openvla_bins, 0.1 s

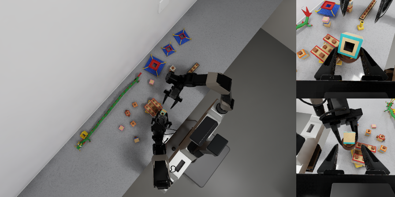R 124 43 1106, -46 85 26, -85 -50 12, 54. L 95 100 1148, 18 -77 62, 98 21 -2, 51. Camera 1303, 0 -17 -99

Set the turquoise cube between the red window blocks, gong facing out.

124 136 128 128 127 126 140 128 128 128 128 128 128 27
